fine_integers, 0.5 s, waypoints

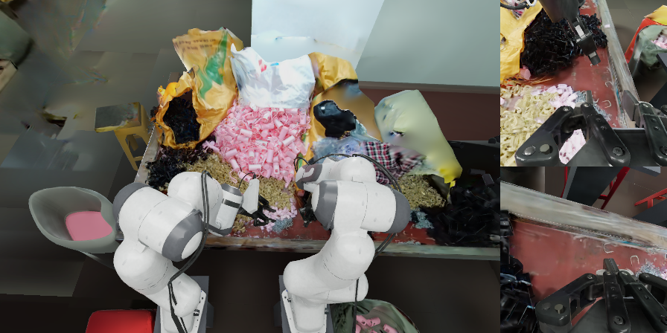R 288 -284 67, -47 24 -85, -7 95 31, 2. L 300 -127 141, -8 -84 -54, -100 9 1, 43. Camera -143 2 1241, 54 -2 -84, -1 -100 2
28806,-28398,6655,1999,-26319,-3941,199,30011,-12674,14140,15321,-16666,8273,4295

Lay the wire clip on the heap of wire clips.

29982,-27191,9367,706,-25611,-7207,35,30512,-22783,10149,15076,-16391,8664,4298
